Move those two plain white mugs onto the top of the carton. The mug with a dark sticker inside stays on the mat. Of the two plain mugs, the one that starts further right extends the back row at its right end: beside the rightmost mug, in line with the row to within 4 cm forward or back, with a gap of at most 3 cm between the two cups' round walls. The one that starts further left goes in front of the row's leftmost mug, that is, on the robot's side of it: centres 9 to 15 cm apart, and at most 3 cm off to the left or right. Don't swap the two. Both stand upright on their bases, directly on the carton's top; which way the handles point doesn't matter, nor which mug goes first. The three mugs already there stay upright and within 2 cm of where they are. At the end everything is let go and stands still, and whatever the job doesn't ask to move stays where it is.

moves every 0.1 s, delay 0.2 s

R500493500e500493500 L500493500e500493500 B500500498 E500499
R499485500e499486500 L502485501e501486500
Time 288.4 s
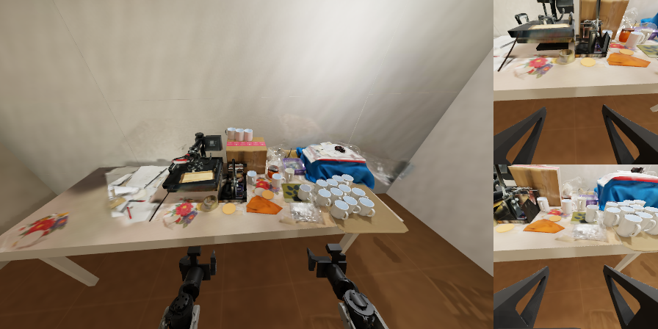C533 R574661327500538592600500500089e569647168 L450663326496540592600502503089e460647168 E500533

R498479500e499480500 L502479501e501481501
R499477500e499478500 L502477500e500478500
R499476500e500478500 L501477500e500477500
R499476500e500477500 L501477500e500477500
R499477500e499477500 L501476500e500477500
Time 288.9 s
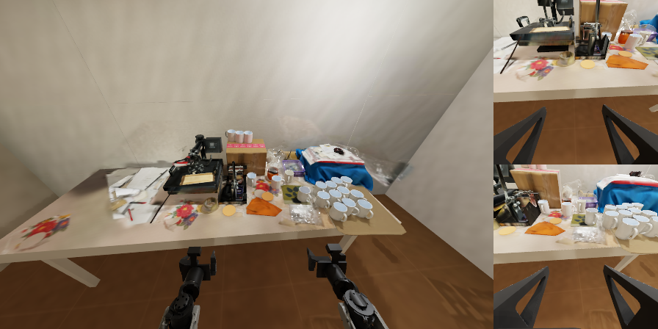C533 R574661327500538592600500500089e569648168 L449664326496540592600502503089e460648168 E500533

R499477500e499477500 L500476500e500477500
R499476500e499478500 L500477500e501477500
R499476501e500478500 L501477500e500477500
R499476501e500478500 L502477500e500477500
R499476500e499477500 L501477500e500477500
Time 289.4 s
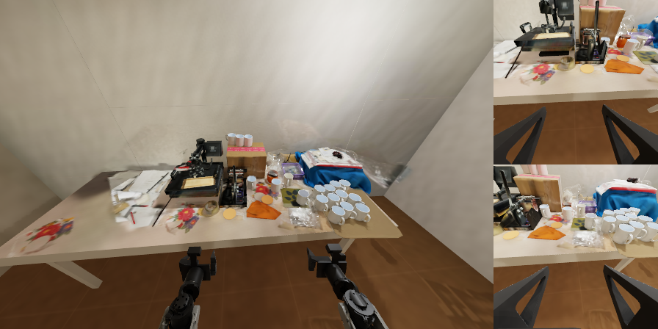C533 R574661327500538592600500500089e569648168 L449664326496540592600502504089e460648168 E500533

R499477500e499477500 L500477500e501477500
R499477500e499477500 L501477500e500478500
R499476500e499477500 L501476500e500478500
R499476500e500477500 L501477500e500477500
R499476500e500477500 L501477500e500477500
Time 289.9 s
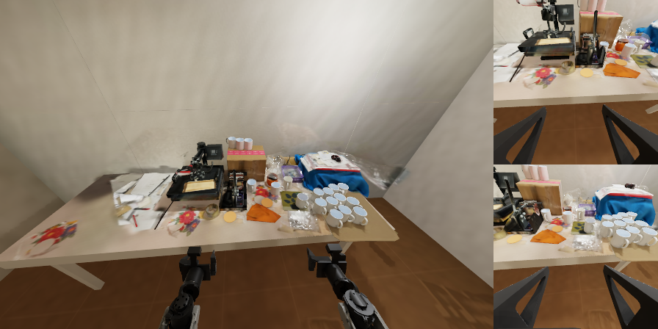C533 R574661327500538592600500500089e569648168 L449664326496540592600502504089e460648168 E500533

R499477500e499477500 L500477500e500477500
R499477500e499477500 L500476500e500478500
R499476500e499478500 L501476500e500478500
R499476500e500478500 L501477500e500478500
R499476500e500477500 L501477500e500477500
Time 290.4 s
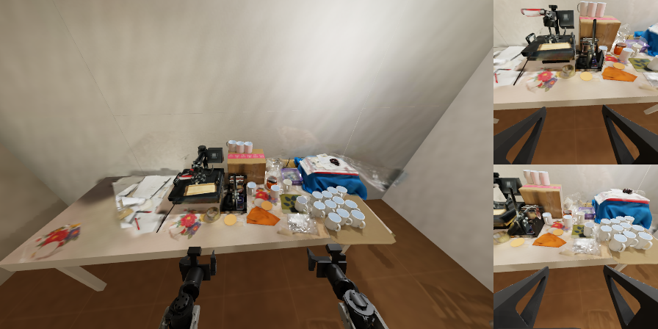C533 R574661327500538592600500500089e569648168 L449664326496540592600502504089e460648168 E500533

R499476500e499477500 L501476501e500477500
R499476501e499477500 L501476500e500477500
R499476501e499477500 L500477500e500477500
R499476500e500477500 L500477500e501477500
R499476500e500477500 L501476500e501477500
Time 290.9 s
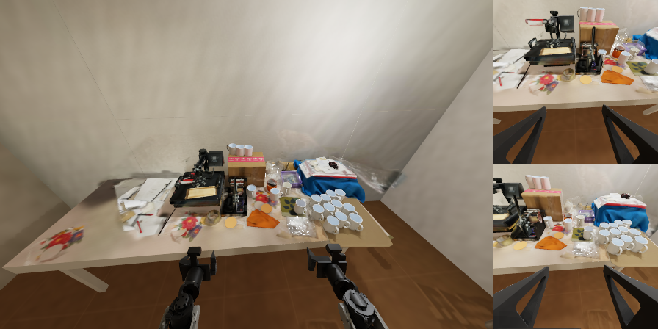C533 R574661327500538592600500500089e569648168 L449663326496540592600502504089e460648168 E500533

R499477500e499477500 L501477500e500478500
R499477500e499477500 L501477500e500478500
R499477500e499477500 L501477500e500478500
R499476500e500477500 L501477500e500477500
R499476500e500477500 L501477500e500477500
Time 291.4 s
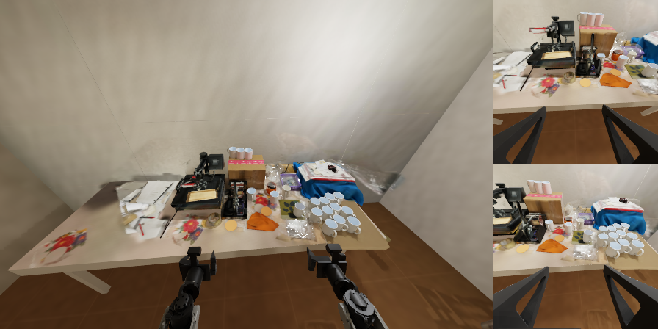C533 R574661327500538592600500500089e569648168 L449663326496540592600502504089e460648168 E500533

R500477500e500477500 L500477500e500477500
R500480500e499481500 L500480500e500480500
R499487500e499488500 L501487500e500488500
R499493500e499494500 L501493500e500494500
R500496500e500497500 L500497500e500497500
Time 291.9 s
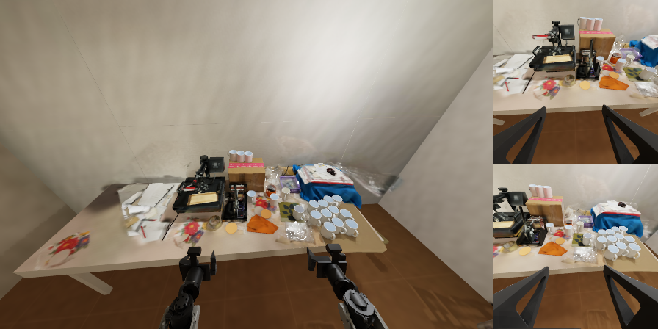C533 R574661327500538592600500500089e569649169 L449663326496540592600502504089e460649168 E500533

R500497500e500498500 L500498500e500498500
R499498500e500498500 L500498500e500498500
R499498500
R499498501 L500498500
R499497501
R500497500
R500498500
L500498500
R499498500 L500498500
R499498500 L500498500
R499498500
R500498500 L500498500
R500498500 L500498501
R500498500
R500498500
R500498500
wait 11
B505498503
B509497505
B514495507
B517493507
B518493508
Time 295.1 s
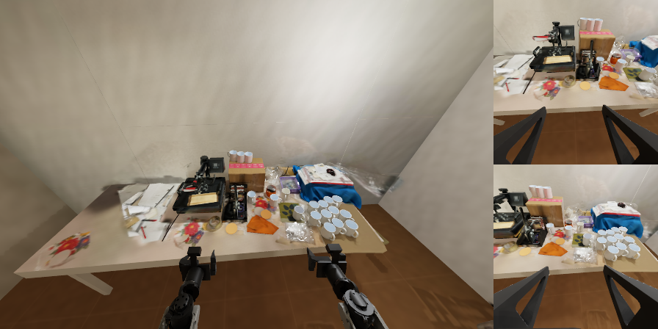C533 R574661327500538592600500500089e569648169 L449663326496540592600502504089e460648168 E500533

B519492508
B519492508
B519492508
B519492508
L500498500 B518492508
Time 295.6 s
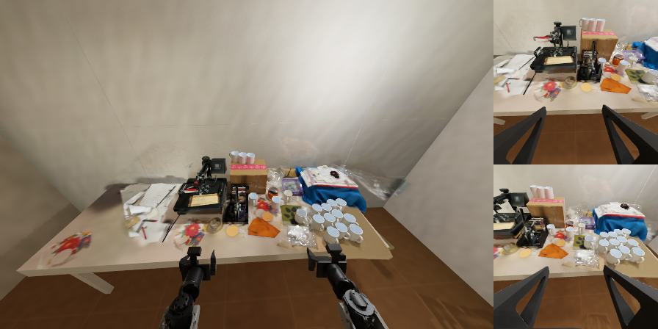C533 R574661327500538592600500500089e569648168 L449663326496540592600502504089e460648168 E500533

B518493508
B518493508
B518493508
B519492508
B519492508
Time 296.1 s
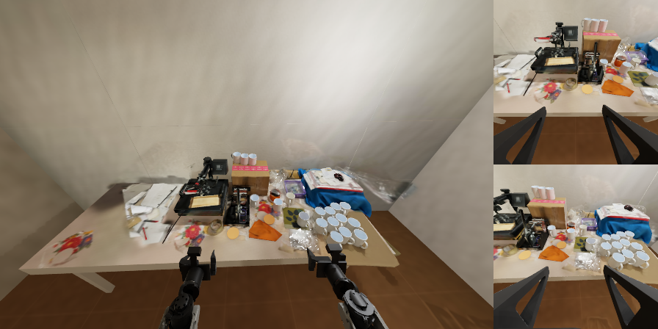C533 R574661327500538592600500500089e569648169 L449663326496540592600502504089e460648168 E500533

B519492509
B519492509
B518492508
B518492508
B518492508
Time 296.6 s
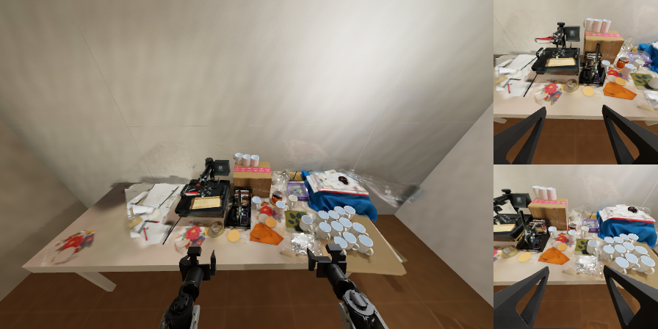C533 R574661327500538592600500500089e569648168 L449663326496540592600502504089e460648168 E500533

B519493508
B519493508
B519493508
B519492508
B518492508
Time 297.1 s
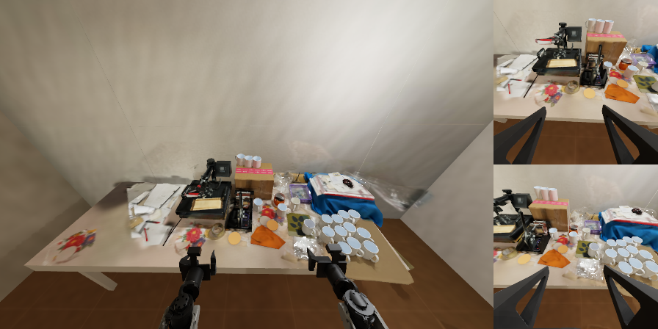C533 R574661327500538592600500500089e569648168 L449663326496540592600502504089e460648168 E500533

B518492508
B518492508
B518492508
B519492508
B519492508
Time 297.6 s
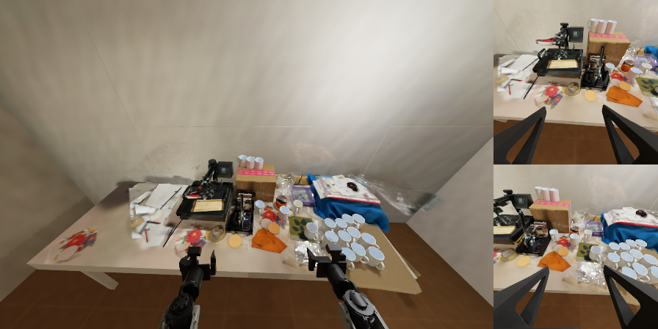C533 R574661327500538592600500500089e569648169 L449663326496540592600502504089e460648168 E500533

B519492508
B519493508
B518493508
B518493508
B518492509
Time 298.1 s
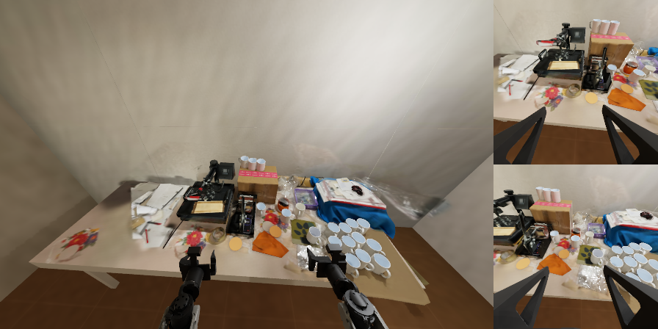C533 R574661327500538592600500500089e569648168 L449663326496540592600502504089e460648168 E500533

B518492509
B519492508
B519492508
B519492508
B518492508
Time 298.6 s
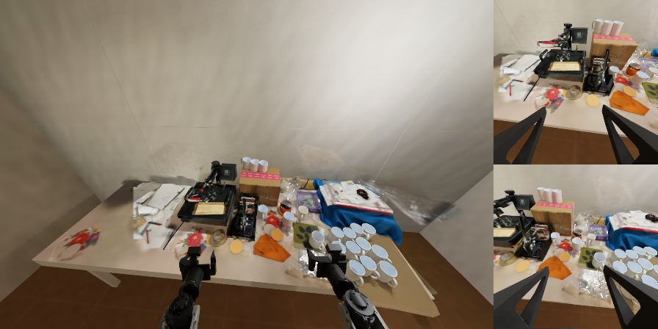C533 R574661327500538592600500500089e569648168 L449663326496540592600502504089e460648168 E500533

B518492508
B518492508
B518492508
B519492508
B519492508
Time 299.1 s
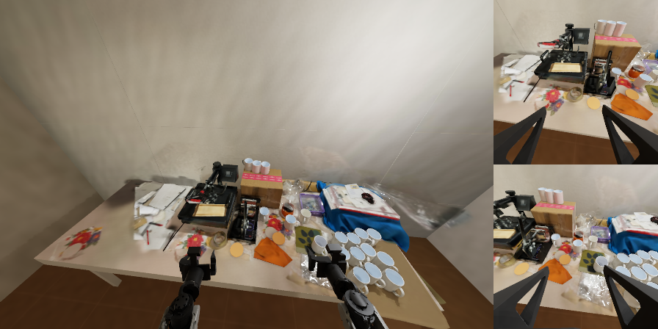C533 R574661327500538592600500500089e569648169 L449663326496540592600502504089e460648168 E500533

L500498500 B519493508
B518493508
B518493508
B518492509
B518492509
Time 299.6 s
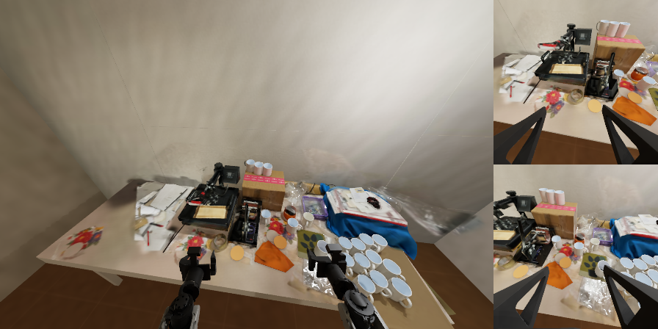C533 R574661327500538592600500500089e569648169 L449663326496540592600502504089e460648168 E500533

B519492508
B519492508
B519492508
B518492508
B518492508
